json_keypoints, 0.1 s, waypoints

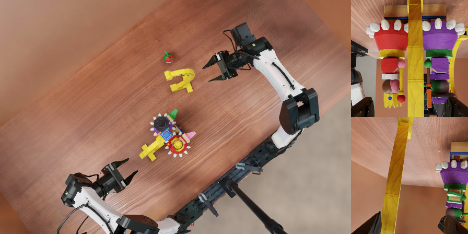R 385 -197 179, 25 75 -61, -96 26 -8, 49. L 292 244 174, -2 -83 -55, 100 -4 2, 49. Camera 253 65 1273, 7 -6 -100, -61 -79 0
{"right": {"points": [354.9, -287.1, 252.1, 418.4, -206.0, 181.5, 351.9, -188.2, 175.9]}, "left": {"points": [294.7, 344.4, 239.9, 326.1, 242.9, 174.4, 257.3, 245.8, 173.1]}}

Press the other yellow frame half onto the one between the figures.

{"right": {"points": [376.8, -290.8, 239.9, 442.5, -203.2, 179.7, 376.5, -181.4, 179.5]}, "left": {"points": [294.7, 344.3, 237.8, 330.7, 241.0, 177.6, 261.4, 240.3, 177.2]}}
